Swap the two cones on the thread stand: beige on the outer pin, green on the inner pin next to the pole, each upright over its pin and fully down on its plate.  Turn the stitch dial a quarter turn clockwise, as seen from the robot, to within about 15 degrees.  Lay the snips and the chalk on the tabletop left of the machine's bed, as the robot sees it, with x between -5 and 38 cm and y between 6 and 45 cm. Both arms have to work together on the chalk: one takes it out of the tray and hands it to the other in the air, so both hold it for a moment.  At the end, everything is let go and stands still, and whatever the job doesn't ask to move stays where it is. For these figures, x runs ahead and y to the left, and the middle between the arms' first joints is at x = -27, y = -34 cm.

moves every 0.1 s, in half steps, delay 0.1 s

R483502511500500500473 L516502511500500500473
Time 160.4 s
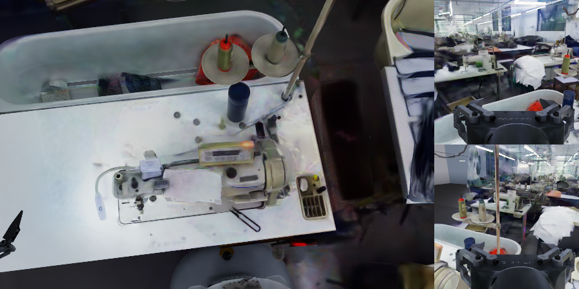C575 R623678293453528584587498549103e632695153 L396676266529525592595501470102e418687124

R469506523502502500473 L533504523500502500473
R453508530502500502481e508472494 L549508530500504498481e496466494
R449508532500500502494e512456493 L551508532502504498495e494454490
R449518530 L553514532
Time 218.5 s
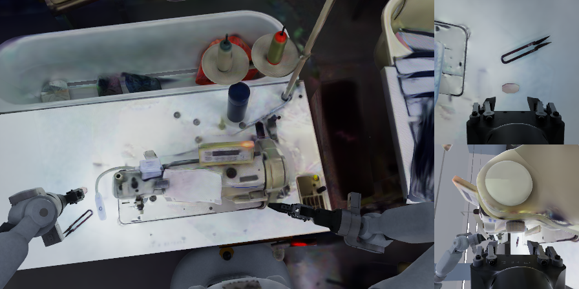C575 R540762271403511523511599501055e642669260 L391773280488596525406497466060e376652187

R508496494
R504498496e498498504
Re496500506
hold
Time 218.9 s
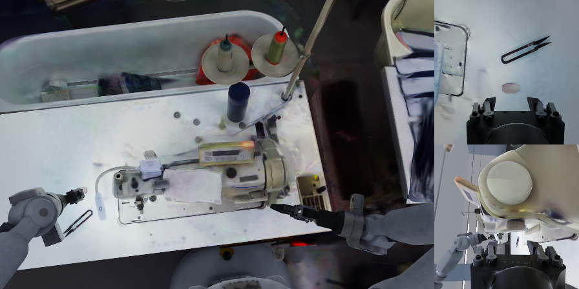C575 R542761271403511524511599501055e642668259 L391773280488596525406497466060e376652187

hold
hold
hold
hold
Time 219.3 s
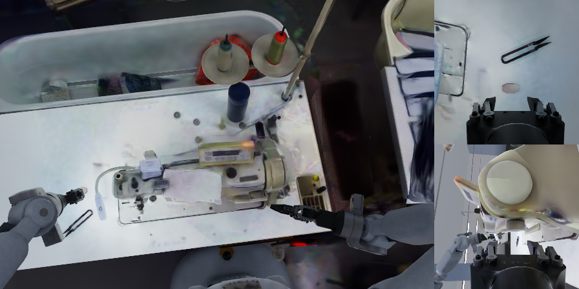C575 R542761270403511524511599501055e642668259 L391773280488596525406497466060e376652187

hold
hold
hold
hold
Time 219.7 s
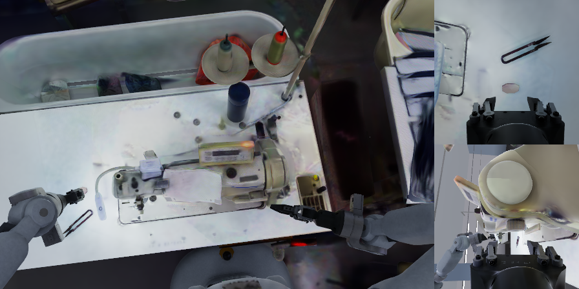C575 R542761270403511524511599501055e642668259 L391773280488596525406497466060e376652187

hold
hold
hold
hold
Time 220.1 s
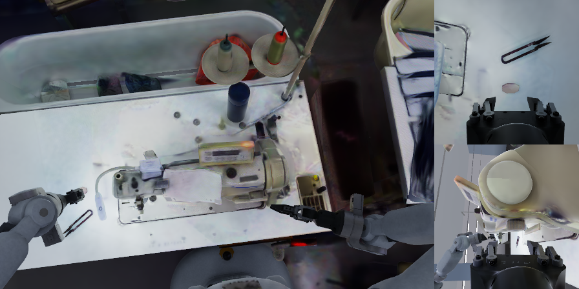C575 R542761270403511524511599501055e642668259 L391773280488596525406497466060e376652187

done
